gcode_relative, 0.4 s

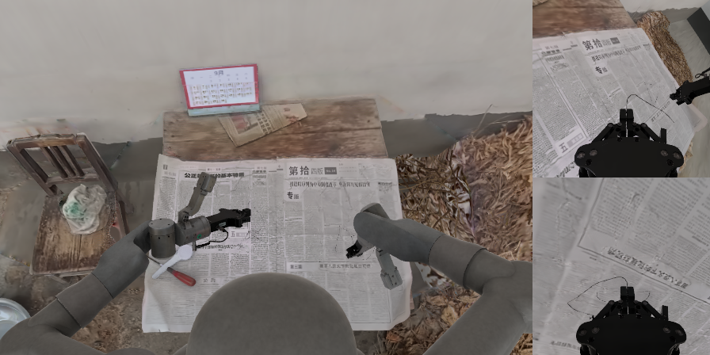R 389 -247 54, 0 0 -100, -47 88 0, 1. L 456 77 175, 48 -73 -48, -50 -68 54, 1. Camera 19 -3 1293, 44 2 -90, 3 -100 -1

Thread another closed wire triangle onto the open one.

T1 G91 G1 X-0.3 Y0.0 Z-1.6 A0.1 B0.0 C-0.1 S0.2
T2 G91 G1 X0.0 Y0.0 Z0.0 A0.0 B0.0 C0.0 S0.0
